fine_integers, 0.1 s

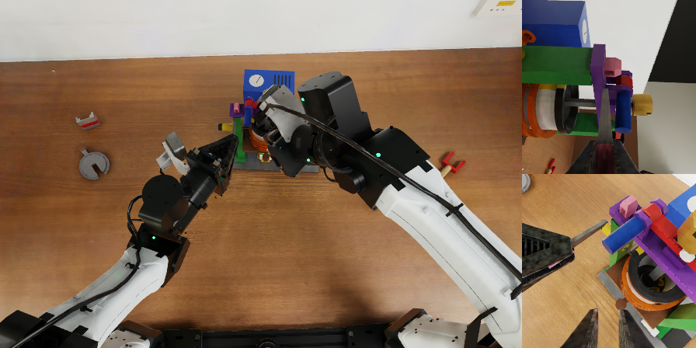R 352 -2 258, 50 51 -70, 72 -70 0, 15. L 364 72 221, 83 -56 -5, 6 0 100, 12. Camera 70 30 787, 37 -2 -93, -3 -100 1
35219,-245,25813,-24443,-10346,-10212,1457,36396,7162,22122,14616,8029,7201,1237

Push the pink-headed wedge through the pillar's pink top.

35226,-145,25617,-24474,-10272,-10128,1430,36786,7055,22143,14630,7973,7166,0
